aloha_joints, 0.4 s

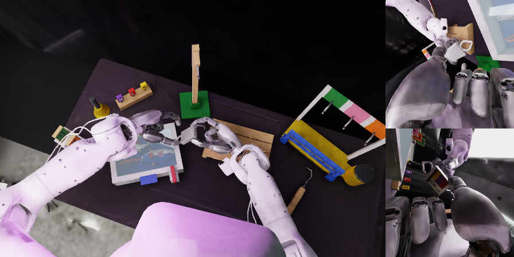R joints 45 -12 37 55 -70 18 26, 463 107 149, -31 94 11, -90 -33 28, 45, tips -55 -67 198, -52 -123 198, -27 -77 97, -7 -80 91, 11 -88 81. L joints 33 -62 48 105 -67 9 -19, 444 166 157, -2 -75 -66, 91 26 -33, 63, tips -57 59 196, -55 132 197, -27 77 97, -6 80 92, 12 87 83. Camera 179 28 1032, 32 10 -94, 28 -96 0
[0.584, -1.076, 0.843, 1.839, -1.172, 0.163, -0.331, 0.65, -0.057, 0.059, 0.196, -0.055, 0.132, 0.197, -0.027, 0.077, 0.097, -0.006, 0.080, 0.092, 0.012, 0.087, 0.083, 0.788, -0.212, 0.649, 0.955, -1.215, 0.320, 0.449, 0.48, -0.055, -0.067, 0.198, -0.052, -0.123, 0.198, -0.027, -0.077, 0.097, -0.007, -0.080, 0.091, 0.011, -0.088, 0.081]

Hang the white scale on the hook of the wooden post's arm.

[0.584, -1.076, 0.843, 1.839, -1.171, 0.164, -0.330, 0.68, -0.057, 0.059, 0.196, -0.055, 0.132, 0.197, -0.027, 0.077, 0.097, -0.006, 0.080, 0.092, 0.012, 0.087, 0.083, 0.788, -0.214, 0.646, 0.963, -1.179, 0.314, 0.442, 0.00, -0.055, -0.067, 0.198, -0.052, -0.123, 0.198, -0.027, -0.077, 0.097, -0.007, -0.080, 0.091, 0.011, -0.088, 0.081]
